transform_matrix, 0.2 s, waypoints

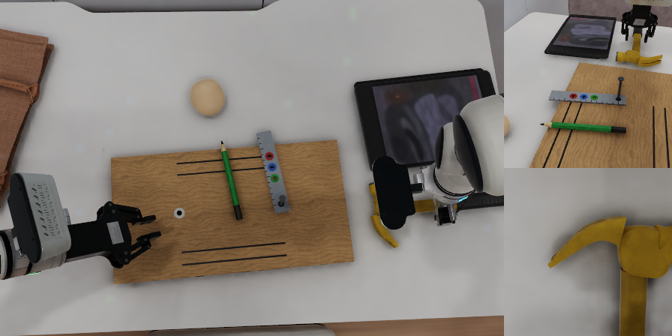R 305 -336 29, 3 -27 -96, 100 8 0, 47. L 258 131 119, 24 -73 -64, -95 -31 0, 20. Camera 150 13 853, 26 -4 -97, -3 -100 4
right matrix: -0.073 0.997 0.026 0.305 0.958 0.078 -0.275 -0.336 -0.276 0.005 -0.961 0.029; gripper: 0.047
left matrix: 0.198 -0.951 0.236 0.258 -0.611 -0.308 -0.729 0.131 0.767 0.000 -0.642 0.119; gripper: 0.020

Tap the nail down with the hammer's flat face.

right matrix: -0.072 0.997 0.023 0.303 0.959 0.076 -0.275 -0.339 -0.276 0.002 -0.961 0.019; gripper: 0.048
left matrix: 0.199 -0.951 0.236 0.259 -0.610 -0.309 -0.729 0.131 0.767 0.001 -0.642 0.119
